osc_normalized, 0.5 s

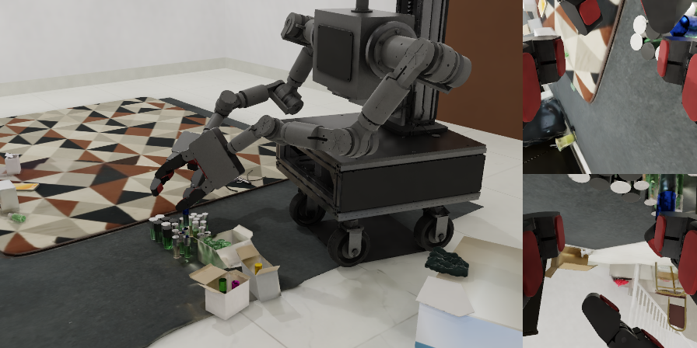R 587 -248 166, 61 62 -48, -75 66 -10, 106. L 593 -199 204, 57 -56 -61, -37 48 -79, 106. Camera 941 1679 947, -32 -88 -34, -94 34 0

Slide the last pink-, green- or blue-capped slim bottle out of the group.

[0.002, 0.008, 0.145, 0.000, 0.000, 0.000, -1.00, 0.003, 0.003, 0.150, 0.000, 0.000, 0.000, -0.99]
